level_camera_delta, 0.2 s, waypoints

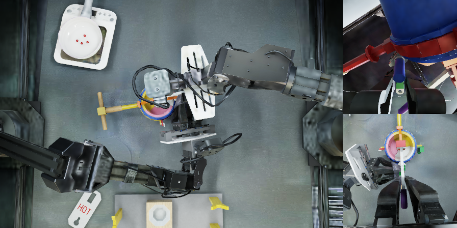R 34 677 97, -28 96 -5, -17 1 99, 5. L 33 741 91, -8 -15 99, -86 -49 -14, 9. Camera 849, 0 100 7, 100 0 0

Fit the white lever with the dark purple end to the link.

R500499500501499500495 L494497499504500477491
